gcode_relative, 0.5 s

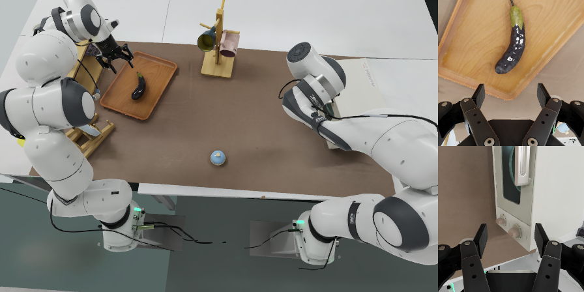R 414 -375 252, 9 -54 -84, 13 -83 55, 61. L 588 462 168, -14 -25 -96, 31 -93 19, 78. Camera -153 8 1077, 40 1 -92, 6 -100 2

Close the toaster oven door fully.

T1 G91 G1 X0.2 Y-0.5 Z0.3 A0.0 B0.0 C0.0 S62.2
T2 G91 G1 X0.2 Y-0.4 Z0.1
